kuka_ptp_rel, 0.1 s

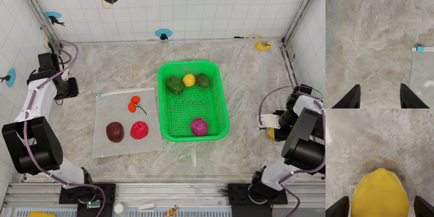R joints -26 91 50 -46 -1 -110, 233 -421 31, 5 -2 -100, 99 -12 5, 61. L joints 13 90 69 -43 0 1, 365 396 143, 44 11 -89, 23 -97 0, 34. Camera -177 -10 947, 50 4 -87, 1 -100 -4

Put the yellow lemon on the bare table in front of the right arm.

R: PTP_REL {A1 0.02, A2 0.05, A3 0.09, A4 0.00, A5 -0.01, A6 -0.01}
R: GRIP(62.1)
L: GRIP(33.7)
